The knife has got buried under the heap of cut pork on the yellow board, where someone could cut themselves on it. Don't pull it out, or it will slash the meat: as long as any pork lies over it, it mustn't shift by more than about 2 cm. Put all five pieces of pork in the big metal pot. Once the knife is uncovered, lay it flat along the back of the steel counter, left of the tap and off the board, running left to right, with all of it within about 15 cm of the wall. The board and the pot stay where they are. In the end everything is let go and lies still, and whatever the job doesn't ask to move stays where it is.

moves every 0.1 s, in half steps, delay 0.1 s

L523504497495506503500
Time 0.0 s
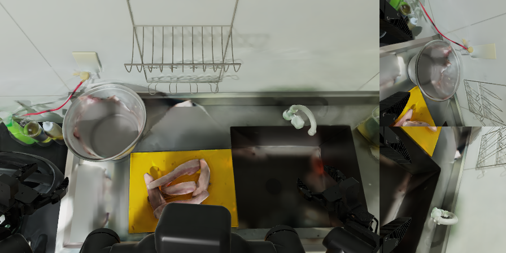C571 R610771308466556576591498541106e583753192 L395742300531559575592500462105e404740190

L545508494489512505500
L584514489481524509494
L611518487476532513494
L628524481475538517491
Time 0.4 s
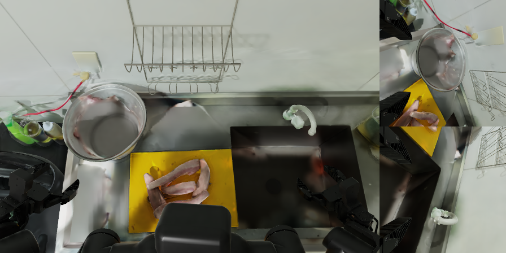C571 R610771308466556576591498541106e583753192 L407744298536567565588500452104e399737193

L628528479475538519493e418454583
L626532477477538521492e398404595
L618530476481538524495
L630538468478538525493e403316632
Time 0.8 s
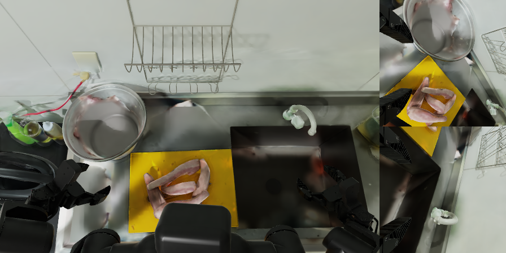C571 R610771308466556576591498541106e583753192 L431750295540580544574500433094e384725207

L654548453474546531495e416286684
L672560441469548532493e448284745
L681570432467548534495e498306803
L682582424469546534493e560340836
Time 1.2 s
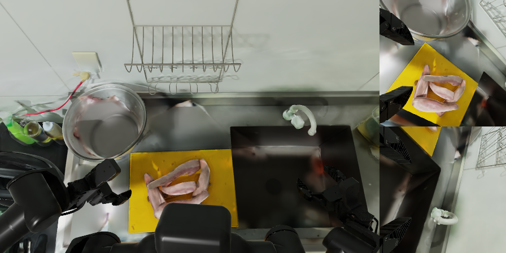C571 R610771308466556576591498541106e583753192 L450756292535589530557505418087e375700231

L669590416471544534495e629382835
L643590419475540535493e678424791
L621582432481538532495e708458733
L586560451489528523495e670486645
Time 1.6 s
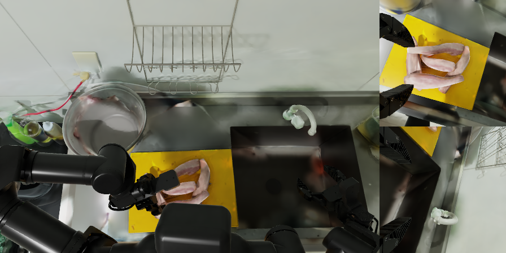C571 R610771308466556576591498541106e583753192 L479769281522597509533501406080e392679281

L552536473496516514500
L523516491499506506500
L506506497
hold
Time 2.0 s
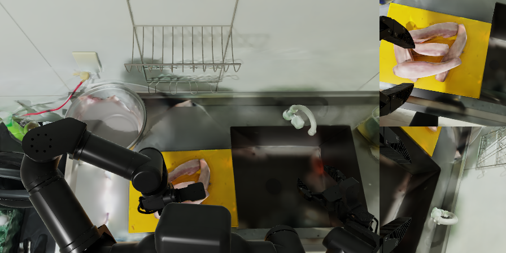C571 R610771308466556576591498541106e583753192 L489776276514599504523501403076e415678299

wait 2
L501520496
L503540494
L502568486498500502494
L504588484498500502494
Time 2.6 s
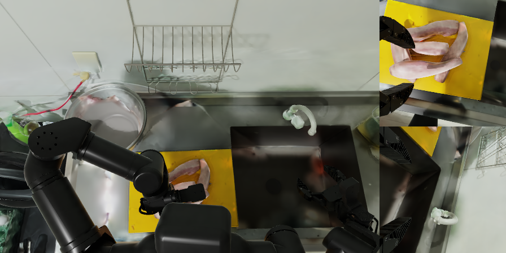C571 R610771308466556576591498541106e583753192 L490782276514599505523501403076e416682300

L504582484496500501495
L504568488
L505552495
L505544495
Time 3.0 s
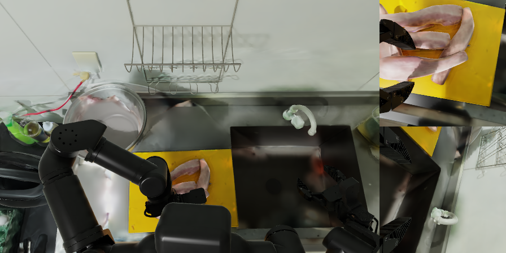C571 R610771308466556576591498541106e583753192 L491797274513599504523500403070e419694303

L502524498500500500460
L500508498500500500460
L500500500500500500460
L500500500500500500460
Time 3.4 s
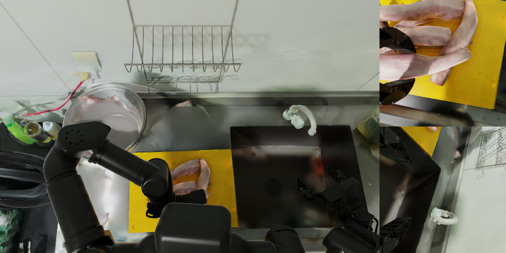C571 R610771308466556576591498541106e583753192 L491801274513599503523500403055e421697303

L500500500500500500460
L500500500500500500460
L500482500
L500464500
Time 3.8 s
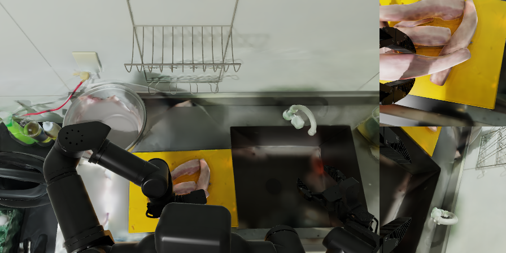C571 R610771308466556576591498541106e583753192 L491800274513599503524500403055e420696303

L499436508
L494418513
L487412524
L477414533
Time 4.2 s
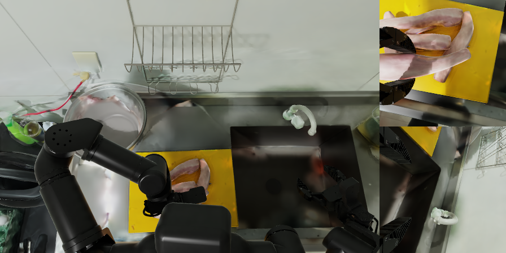C571 R610771308466556576591498541106e583753192 L489788274512599502524499403055e418688302

L480434529
L487454522
L493478509
L499492506
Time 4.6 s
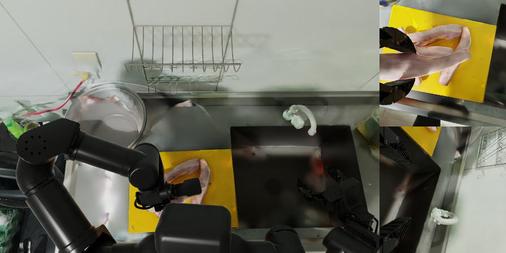C571 R610771308466556576591498541106e583753192 L486777279513599503524500403055e411678297

hold
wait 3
L493476507500504498490
L486454514500506498490
L471424536502510498490
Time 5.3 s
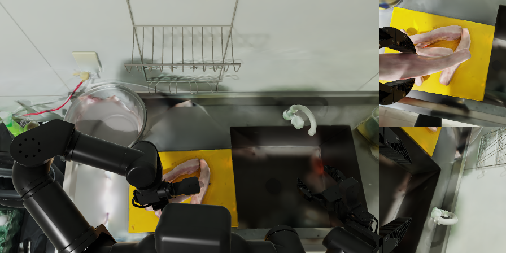C571 R610771308466556576591498541106e583753192 L484773280513599502521499402055e408676295

L457404551502514500490
L441410579506516499490
L427428589505518497490
L414460593503516496490e421568443
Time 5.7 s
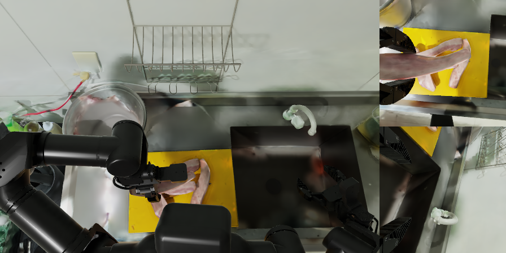C571 R610771308466556576591498541106e583753192 L473757290513599500509499400055e398672285

L412484593501514494490e413546411
L392494596500520498490e411526385
L365494613500526500490e413526371
L340492621500532502490e421532374
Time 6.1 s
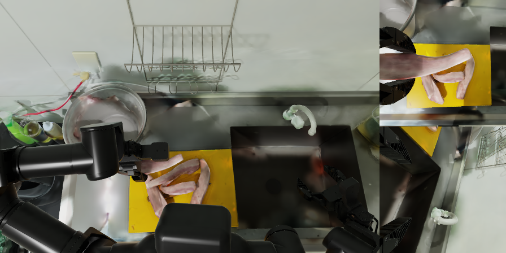C571 R610771308466556576591498541106e583753192 L463754306518598501504501400055e387679276

L313496625499538508490e435538390
L289504626498538514490e451538414
L279514621496536518490e471532449
L301522608494526515490e492520487
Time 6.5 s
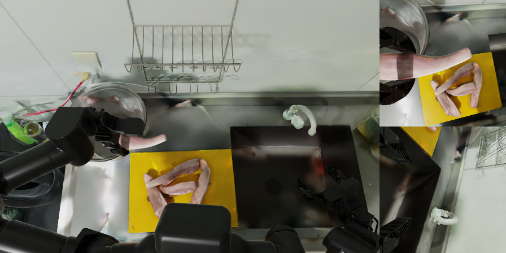C571 R610771308466556576591498541106e583753192 L444751327521598500485503401055e379683264

L345518598495518507490
L409510570498508500490
L449504545500506500490
L475502521
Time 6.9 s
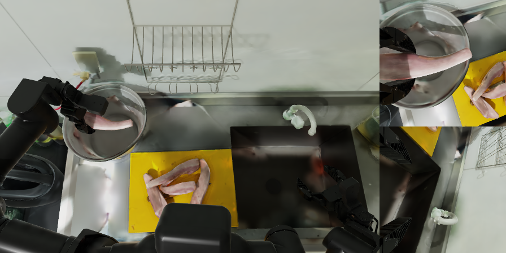C571 R610771308466556576591498541106e583753192 L417754344517598496472501404055e380685265

L493502507
hold
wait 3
L502526500497502492490
L504550499494500483490
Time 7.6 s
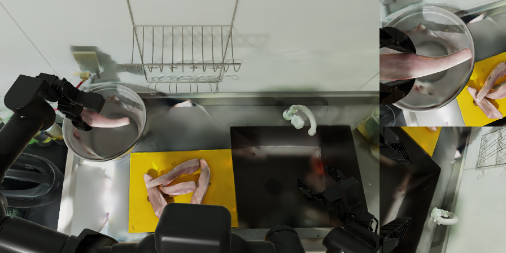C571 R610771308466556576591498541106e583753192 L416754346518598495471501404055e380686267

L505592493491498477490
L509618491490500470490
L504620488489500478490
L497606494493498491490
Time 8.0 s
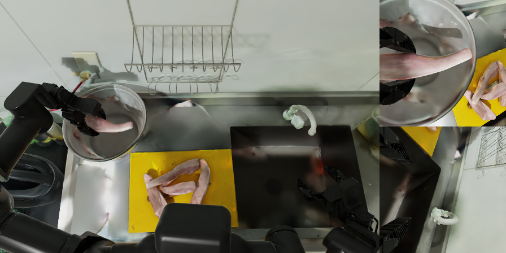C571 R610771308466556576591498541106e583753192 L418772346535593491471501404055e381692270

L501590496
L499582496
L499578496
L499578496
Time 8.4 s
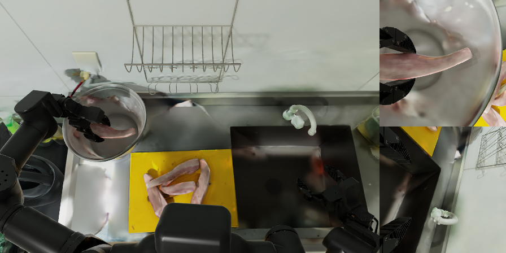C571 R610771308466556576591498541106e583753192 L418790346537592490471501404055e385698275

L499570496
L499562496
L498536498
L499512496
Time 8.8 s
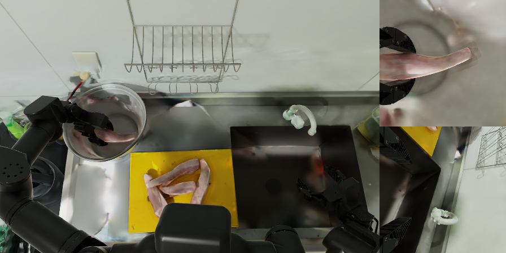C571 R610771308466556576591498541106e583753192 L418802345537592489471501404055e388703278

hold
hold
L500500500500500498514
L498500500500500498511
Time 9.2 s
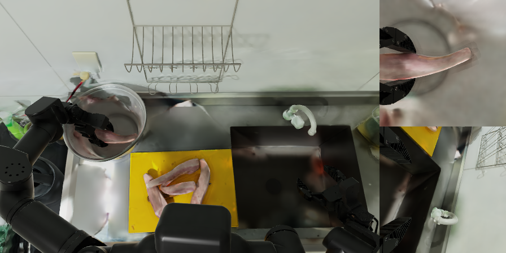C571 R610771308466556576591498541106e583753192 L418804345537592489471500404055e388704279

L498500502500498500509
hold
hold
hold
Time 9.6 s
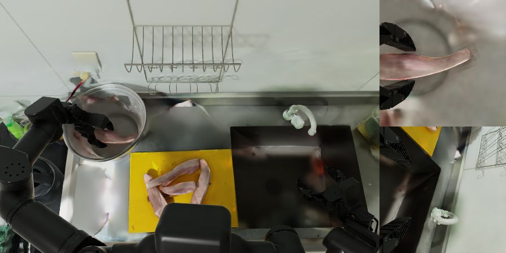C571 R610771308466556576591498541106e583753192 L418804345537592489472500404064e388704278

hold
L500476502500500502500
L500452502501500504500
L499410506503500508500
L499382508505498511500
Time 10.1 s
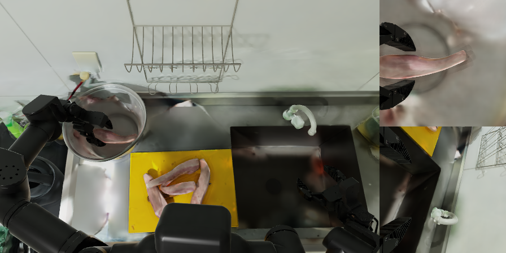C571 R610771308466556576591498541106e583753192 L417797345535593489472499404064e386700276

L504362513507498511500
L507358511506498513500
L537372495506488513500
L566390477506480513500
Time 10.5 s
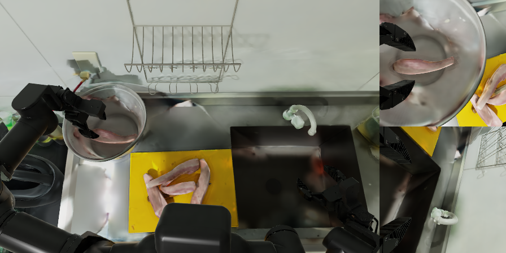C571 R610771308466556576591498541106e583753192 L418771346527596493477499403064e382690270

L599438453505474511500
L619478442503468508500
L625508429499468508500
L623514430499470508500
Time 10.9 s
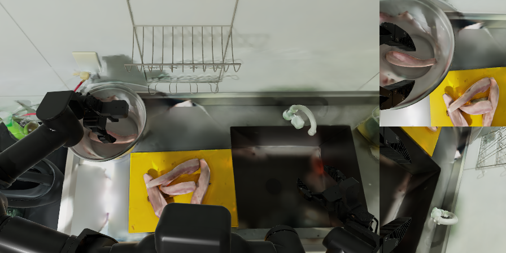C571 R610771308466556576591498541106e583753192 L437761337521598501501500400064e382685268

L619526430499470508500
L618530434499470508500
L620538434497472506500
L626544433495468505500e594510592
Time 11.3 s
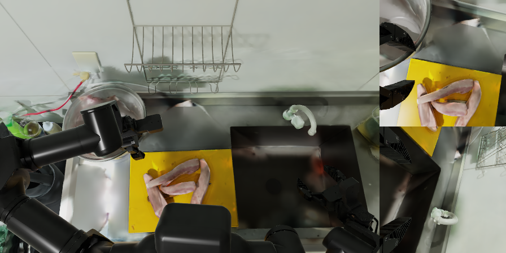C571 R610771308466556576591498541106e583753192 L459766325515599505524501403064e392686283

L636554420493464507500e604476583
L643558415494458511500e616464583
L613552429494458513500e605470569
L578546444496462516500e590480553
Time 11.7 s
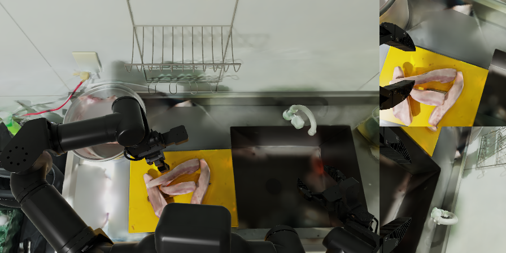C571 R610771308466556576591498541106e583753192 L481773314516599505537499407064e404687294

L530530470498480514500e553490528
L501512490499496506500
L497502504
hold
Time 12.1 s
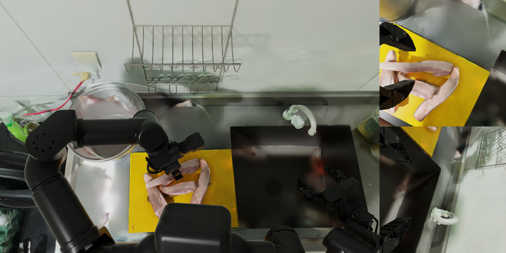C571 R610771308466556576591498541106e583753192 L488778309509599506549500413064e414685300

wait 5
L504522501
L506544501
L510578497498498500490
L514602500498496500490
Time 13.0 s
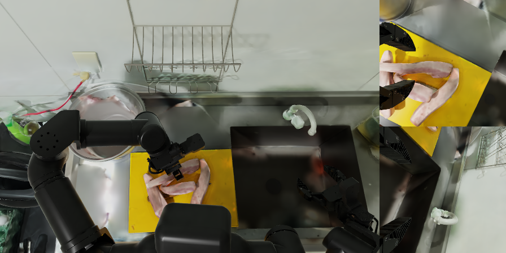C571 R610771308466556576591498541106e583753192 L489784310509599507549501413063e415688301

L511596493496498501491
L507578493496500501495
L506558499
L505548497
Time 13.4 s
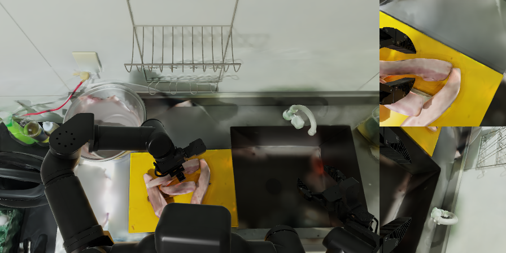C571 R610771308466556576591498541106e583753192 L491801311509599506550501413054e419699303

L500528500500498500460
L501510496498498500460
L500502498500500500460
L498502500500500500460
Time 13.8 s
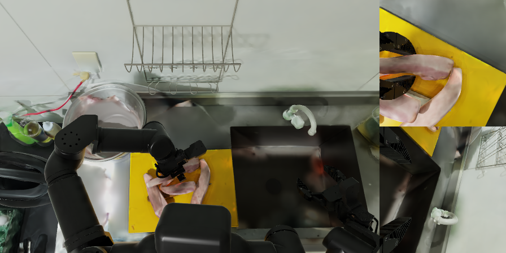C571 R610771308466556576591498541106e583753192 L492806311509599506551500414043e420702303

L498502498500500500460
L500502498500500500460
L500480498
L498460500
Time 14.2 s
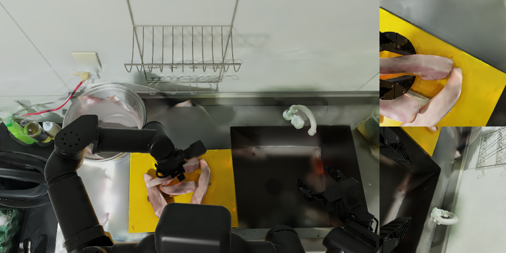C571 R610771308466556576591498541106e583753192 L492805310509599505551500414043e420701303

L495424509
L494400517
L486392528
L477394533
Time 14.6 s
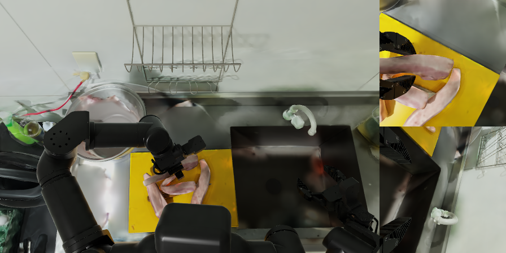C571 R610771308466556576591498541106e583753192 L489791311508600504551500414043e417693302

L482416528e484436486
L491440523e491450489
L492470511
L497490506
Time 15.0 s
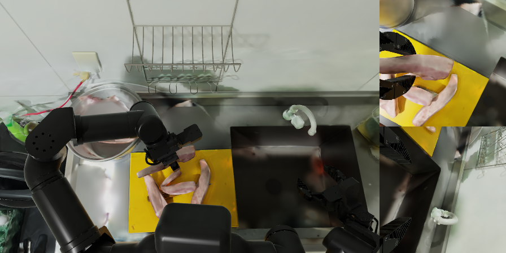C571 R610771308466556576591498541106e583753192 L486777315509599505550500414043e414682300

hold
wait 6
L495478503500502500490
L491456507500506500490
L481422522502510498490
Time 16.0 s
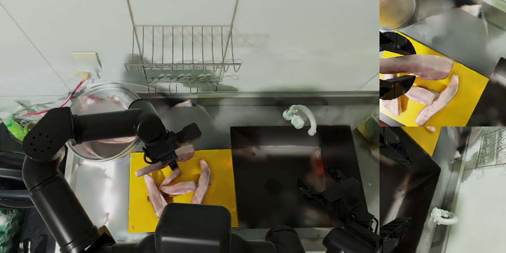C571 R610771308466556576591498541106e583753192 L485773315508600505549500413043e413680299

L470400528502514498490
L444408551504524499490
L425428562504532499490e455510476
L412462569501532496490e433510456
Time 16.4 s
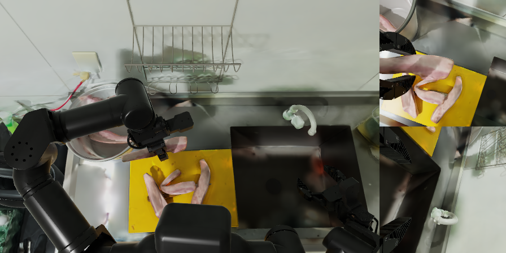C571 R610771308466556576591498541106e583753192 L476757322509600504536500407043e409675295

L397478573501540496490e419476430
L369484587502550498490e409470411
L342486593502560500490e408476404
L318490586499568506490e415492412
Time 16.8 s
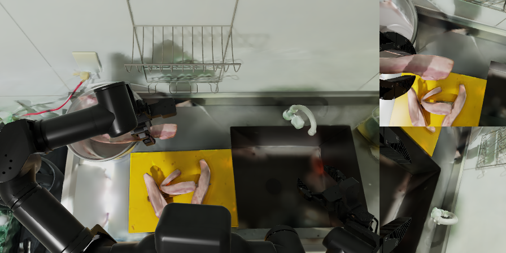C571 R610771308466556576591498541106e583753192 L468755333515599504525501403043e401675289

L301498577496570512490e429510428
L303508570494564515490e450522453
L319514566494552513490e474528480
L372512551497534508490
